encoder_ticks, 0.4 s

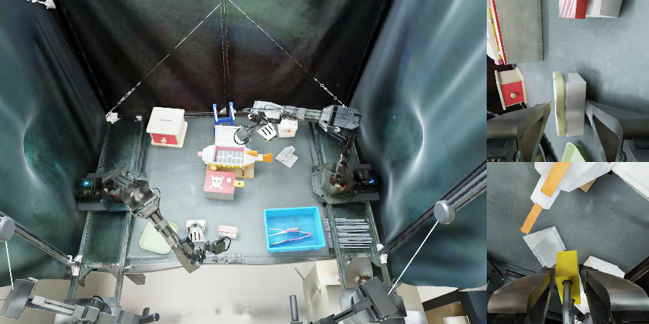R joints -22 4 6 -10 88 -49, 165 -168 174, 11 -23 -97, 88 48 -1, 22. L joints -48 46 -11 34 102 -55, -188 142 30, 84 1 -54, -54 1 -84, 40. Camera -690 -14 1340, 53 -3 -85, -4 -100 1
1794,2098,2120,1936,3050,1489,22,1502,2570,1923,2437,3210,1417,40

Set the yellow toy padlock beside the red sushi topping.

1885,2041,2194,1912,3008,1360,10,1499,2570,1905,2438,3229,1417,39
